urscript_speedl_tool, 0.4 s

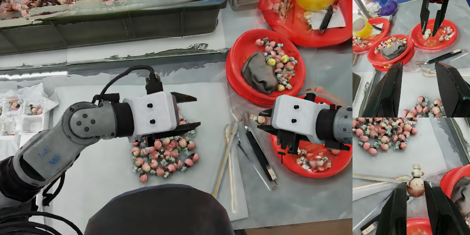R 160 523 157, -63 72 28, 22 -17 96, 16. L 25 457 150, 89 40 23, 13 25 -96, 33. Camera 675, 0 95 30, 100 0 0

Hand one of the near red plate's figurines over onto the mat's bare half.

speedl(in_tool([0.148, 0.003, 0.024, 0.28, 0.29, -0.61]), a=5) # right
rq_move(255) # right
speedl(in_tool([0.000, 0.000, 0.000, 0.00, 0.00, 0.00]), a=5) # left
rq_move(155) # left
